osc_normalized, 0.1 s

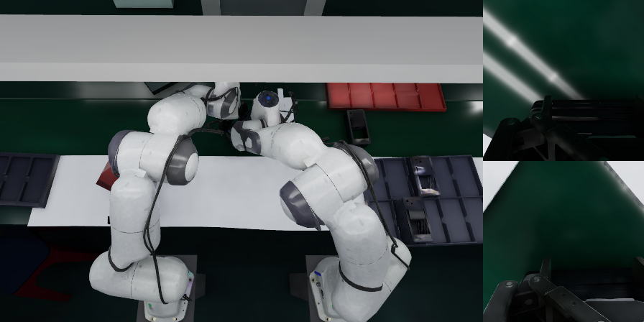R 556 -21 25, 7 7 -100, -69 72 0, 85. L 618 70 24, -9 -7 -99, 70 -71 -1, 86. Camera 2 39 1184, 36 0 -93, 1 -100 0

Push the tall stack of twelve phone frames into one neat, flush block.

[0.000, 0.000, 0.000, 0.000, 0.000, 0.000, -0.92, 0.000, 0.000, 0.000, 0.000, 0.000, 0.000, -0.93]
